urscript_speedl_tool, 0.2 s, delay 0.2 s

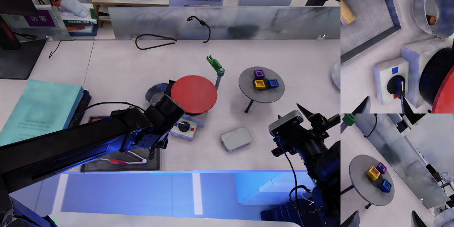R 309 516 306, -9 18 98, 62 -76 20, 49. L -14 621 320, 16 84 51, 28 -54 80, 29. Camera 722, 0 86 51, 100 0 0

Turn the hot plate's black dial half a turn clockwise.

speedl(in_tool([0.004, 0.000, -0.002, 0.00, 0.00, 0.00]), a=5) # right
rq_move(110) # right
speedl(in_tool([-0.067, 0.013, 0.088, 0.00, 0.00, 0.00]), a=5) # left
rq_move(167) # left
